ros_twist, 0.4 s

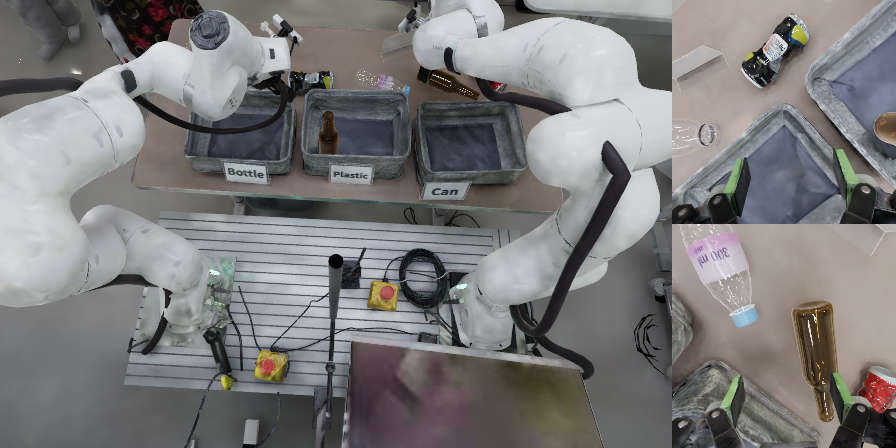R 577 -234 111, 13 -6 -99, 83 -55 14, 80. L 436 177 186, 40 -16 -90, -56 -82 -10, 75. Camera -202 4 1004, 33 1 -94, 6 -100 1

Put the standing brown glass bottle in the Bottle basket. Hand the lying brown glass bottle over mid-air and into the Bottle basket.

right_twist: {linear: {x: 0.125, y: -0.018, z: -0.037}, angular: {x: -0.32, y: 0.52, z: 0.32}}
right_gripper: {position: 0.080}
left_twist: {linear: {x: -0.110, y: -0.133, z: 0.056}, angular: {x: 0.03, y: 0.22, z: -0.10}}
left_gripper: {position: 0.063}
